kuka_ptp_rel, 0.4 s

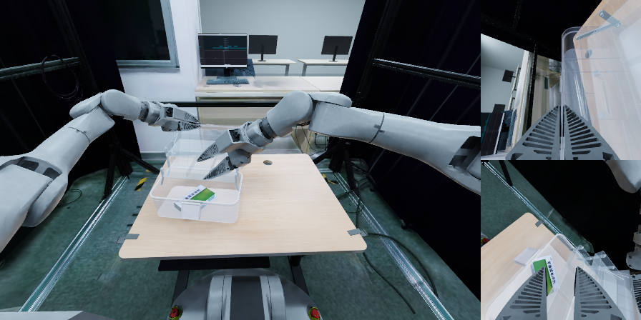R joints 1 -46 -74 -114 12 -16 46, 377 134 217, 21 73 -65, 68 37 64, 53. L joints 18 38 27 -57 21 -28 -51, 657 205 247, 68 -56 -47, -54 5 -84, 4. Base. Camera -126 23 574, 84 0 -54, 0 -100 1

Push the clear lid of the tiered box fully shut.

R: GRIP(52.6)
L: PTP_REL {A1 -0.06, A2 -0.05, A3 0.06, A4 -0.03, A5 -0.03, A6 0.16, A7 -0.26}
L: GRIP(0.8)
